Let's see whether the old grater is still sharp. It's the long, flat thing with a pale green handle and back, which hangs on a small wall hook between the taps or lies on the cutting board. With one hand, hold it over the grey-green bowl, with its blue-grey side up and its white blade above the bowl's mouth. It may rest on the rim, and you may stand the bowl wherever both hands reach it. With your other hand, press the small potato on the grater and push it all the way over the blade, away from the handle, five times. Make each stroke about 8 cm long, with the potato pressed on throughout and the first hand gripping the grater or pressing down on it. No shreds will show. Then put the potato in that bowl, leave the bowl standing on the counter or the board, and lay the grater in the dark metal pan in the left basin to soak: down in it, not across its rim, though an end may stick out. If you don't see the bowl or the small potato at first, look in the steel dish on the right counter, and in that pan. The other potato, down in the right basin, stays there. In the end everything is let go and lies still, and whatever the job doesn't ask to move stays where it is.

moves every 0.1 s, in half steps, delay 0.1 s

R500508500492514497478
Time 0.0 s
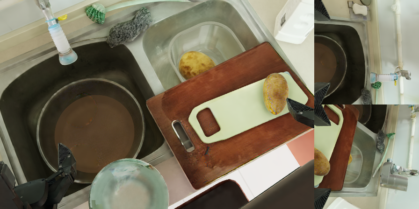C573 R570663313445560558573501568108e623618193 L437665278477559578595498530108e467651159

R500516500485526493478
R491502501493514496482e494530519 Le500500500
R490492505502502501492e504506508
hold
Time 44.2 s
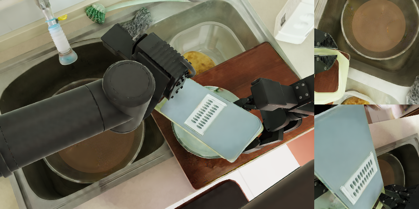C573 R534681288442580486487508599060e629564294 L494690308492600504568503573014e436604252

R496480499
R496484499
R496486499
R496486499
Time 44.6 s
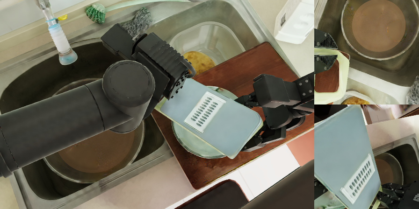C573 R534678288442580486487508599060e628560293 L494690308492600504568503573013e436604252

R496486499
R498488499
R496492499
R495494496
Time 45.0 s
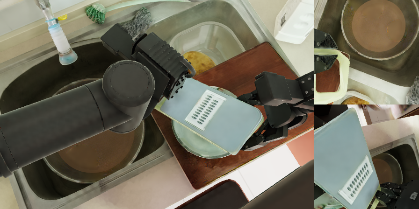C573 R534676289442580486487508599060e628558292 L493690308492600504568503573013e436604252

R495496496
R495496496
R495496496
R495496496
R497496497
R496498499
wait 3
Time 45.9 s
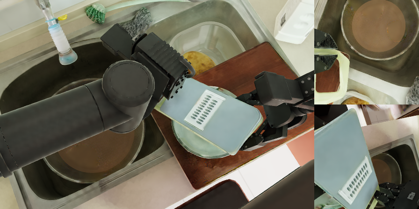C573 R534675288442580486487508599060e628558292 L493690308492600504568503573013e436604252

hold
R526500517
R550502534
R567508552503504497490
R545508536504504495490
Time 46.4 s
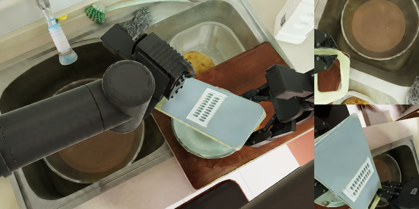C573 R539675291440579484486509599060e628555290 L493690308492600504568503573012e436604252

R545506536
R557506543
R571510553
R547508535
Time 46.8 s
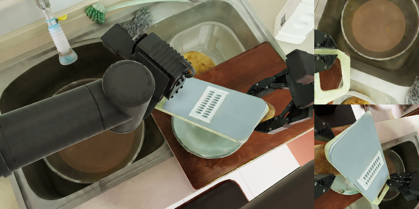C573 R548675298441579485486508599060e628551288 L494690308492600504568503573011e436604252

R530494544
R524480559
R519486551
R485472550
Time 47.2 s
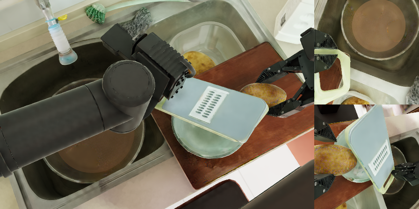C573 R553673306441580486487508599060e628549286 L494690308492600504568503573011e436604252

R459450560
R442442565
R439448551e489496509
R439470513e490502511
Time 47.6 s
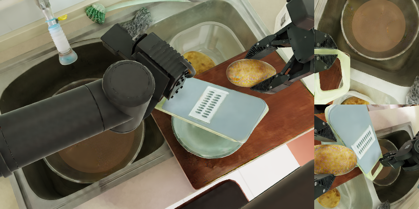C573 R544663316442580486488509599060e625546287 L494690308492600504568503573011e436604252

R437484487
R445494469
R447496469
R446498467
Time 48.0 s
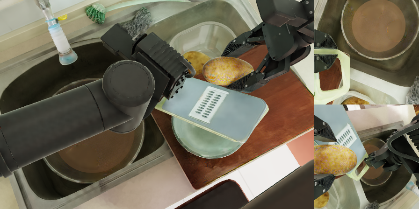C573 R530659313441580487488508599060e622546290 L493690308492600504568503573011e436604252

R445498463
R470502477e487506515
R474516478e486516523
R461528476
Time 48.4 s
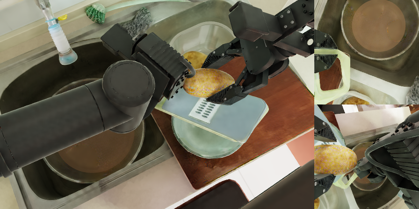C573 R521658307441580487488507599060e617547295 L493690308492600504568503573011e436604252

R473552474
R495566484
R508554494
R507542498
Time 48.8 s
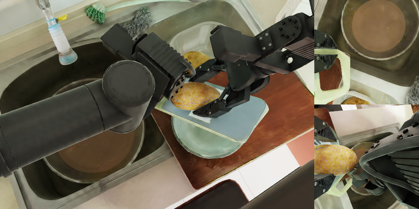C573 R516666303441580487487507599060e612551301 L493690308492600504568503573011e436604252

R504540501
R506540500e497530516
R506534500e498526512
R505524504
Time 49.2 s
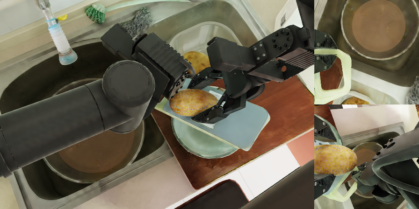C573 R515673302441580486487508599060e610556304 L493690308492600504568503573011e436604252

R505520504
R504518506
R507518504
R504516506
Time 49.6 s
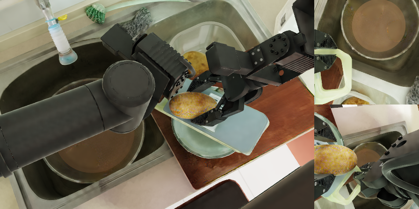C573 R516677301441580486487508599060e609559306 L493690308492600504568503573011e436604252

R504516506
R504516506
R506514506
R506510506
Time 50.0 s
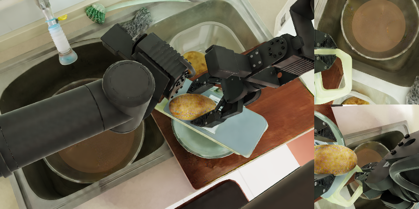C573 R516679301441580486487508599060e608560307 L493690308492600504568503573011e436604252

R504506506
R504506506
R504506506
R504504506
R504504506
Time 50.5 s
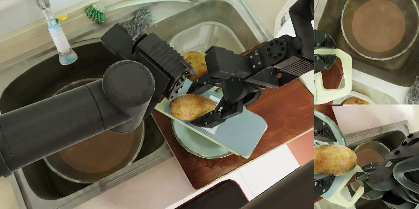C573 R516680301442580486487508599060e608561307 L493690308492600504568503573011e436604252

R503502503
hold
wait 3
R503506503
R504512506
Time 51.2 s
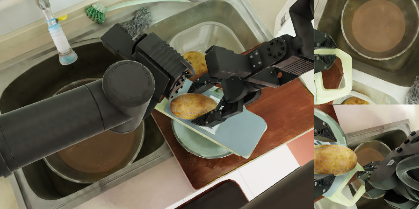C573 R516680302442580487488508599060e608561307 L493690308492600504568503573011e436604252

R506518500
R506518496
R515512488
R527508482
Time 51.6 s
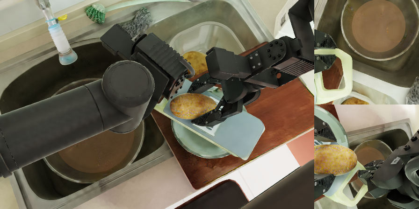C573 R516682303441580487487506599060e608562308 L493690308492600504568503574011e436604252

R535508476
R536508474 L497500503
R536508474 L495500503
R536508474 L495500503
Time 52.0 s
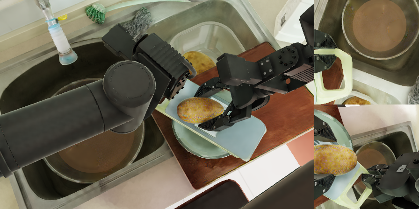C573 R521681300440579488487506599060e613562305 L494690308492600504568503573011e436604252

R536508474e534508482 L495500503
R536508474e534508480 L495500503
R537508472 L495500503
R537506472 L495500503
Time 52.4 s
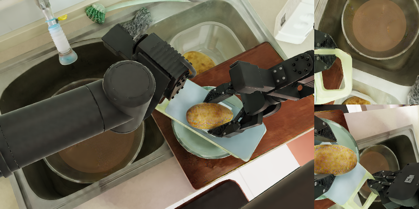C573 R525681296440579488487506599060e619563302 L494690308492600504568503573011e436604252

R535506472
R534508474
R534506474
R536506474
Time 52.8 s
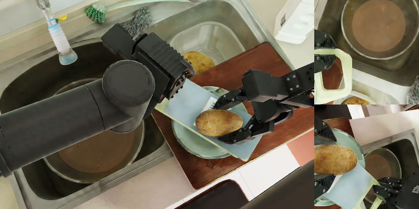C573 R530680292441580488487506599060e622561298 L494690308492600504568503573011e436604252

R527492482
R516476489
R480476514
R450484536 L506500496
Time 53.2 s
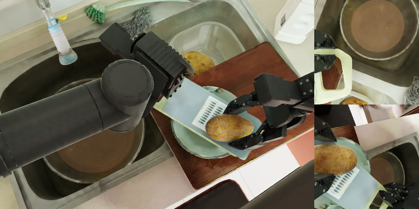C573 R535679289442581487488508599060e623557296 L493690309491600504567503574011e436604252

R444490542e486526523 L506500496
R443500538e477530530 L506502496
R440508539 L506500496
R446512537 L505500497
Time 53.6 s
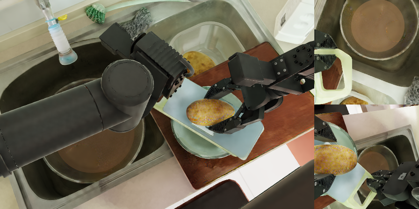C573 R523677299442581487488507599060e619561301 L493690309491600504568503574011e436604252

R464518519
R481524506
R497528497
R501526496
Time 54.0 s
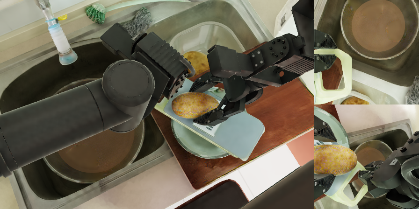C573 R517681303442580487488507599060e611563306 L493690309492600504568503573011e436604252

R512514489
R525508483
R533508477
R536508474e536510481
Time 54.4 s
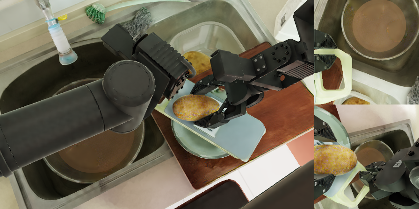C573 R518682301441580488487506599060e613565306 L494690308492600504568503573011e436604253

R536506474e539510479 L497500503
R534506474 L495500503
R534506474 L495500503
R534506474 L496500501
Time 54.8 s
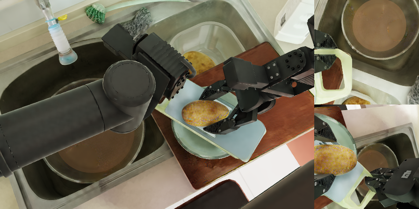C573 R523681298441580488487506599060e620566302 L494690308492600504568503573011e436604252

R534508474
R534506474
R534506474
R534506474
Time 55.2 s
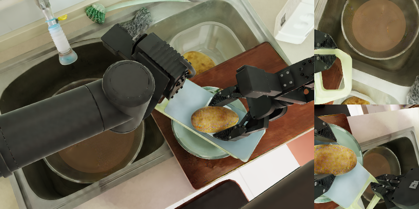C573 R528681294441580488487506599060e624565298 L494690308492600504568503573011e436604252

R534506474
R534506474
R525482481
R516456491
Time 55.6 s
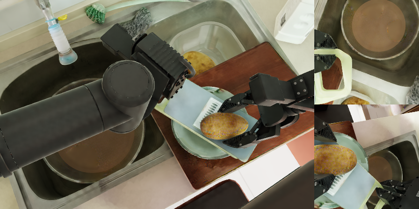C573 R534680290441580487488507599060e627562295 L493690308492600504568503573011e436604252

R499462502
R499486504e506492489
Re508506494
hold
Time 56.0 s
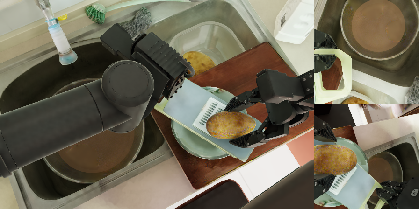C573 R535675290442581487488507599060e626556293 L493690309492600504568503574011e436604252

hold
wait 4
R477504520
R455508540
R448506548499500502490
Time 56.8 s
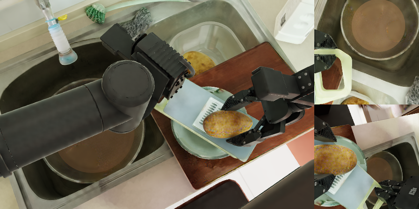C573 R532676292442581486488508599060e626558294 L493690308492600504568503573011e436604252

R446508541
R442512540
R440516539e442516546
R465510522e466514526
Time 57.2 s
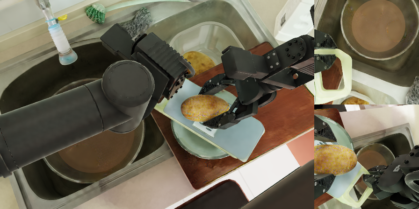C573 R520677301442580486488508599060e619564302 L493690308492600504568503573011e436604252

R485516508
R490524505
R495526503
R503526497
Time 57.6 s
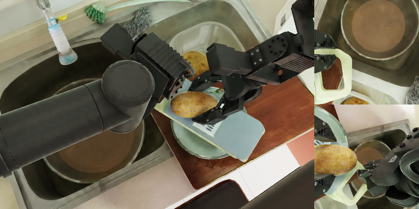C573 R517680303442580486487508599060e614566306 L493690308492600504568503573011e436604252

R513516492
R525508487 L501498503
R535506482 L501496503
R536506481 L499496504
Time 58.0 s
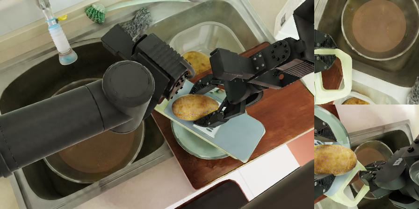C573 R518682302441579486487507599060e616568305 L494691308492600504568503573011e436604252

R535508478 L499498504
R535508478 L497498503
R537506479 L497498503
R537508479e539512471 L497498503
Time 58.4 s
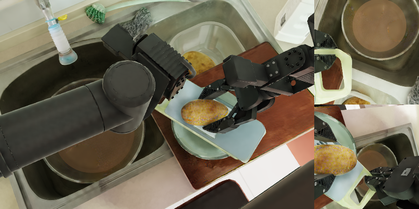C573 R523681298440579487487507599060e622568301 L494690308492600504568503573011e436604252

R537508479e539514471
R535508478
R537508479
R537508479
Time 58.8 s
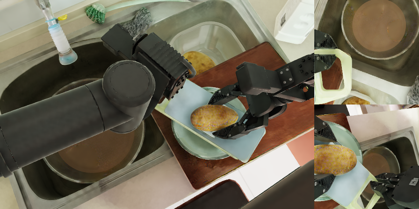C573 R528681295440579487487507599060e628570296 L494690308492600504568503573011e436604252

R537508479
R537508477
R529492484
R521476494
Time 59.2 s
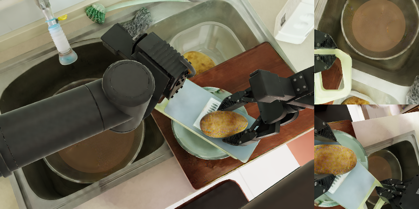C573 R533680291441579486487508599060e631567293 L494690308492600504568503573011e436604252

R483476520
R451484538 L503502497
R445490538 L503502497
R446500535e471528535 L503502497
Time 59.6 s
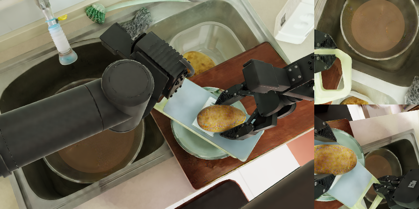C573 R529677295442580486487508599060e628565295 L493690309491600504568503574011e436604252

R444510536e451514547 L503502497
R440514539 L503502497
R465510522 L503502497
R487516508 L503502497
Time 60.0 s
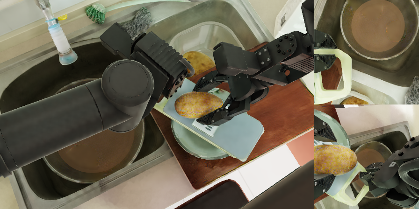C573 R518678302442580486487508599060e619568303 L493690309491600504568503574011e436604252

R491524503
R495526503
R503526497
R513516492
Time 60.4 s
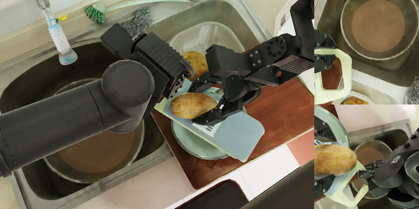C573 R516682303441580486487508599060e616569305 L493690308491600504568503574011e436604252

R525508487
R534508482 L501496503
R536508481 L497496503
R537506479 L496498505
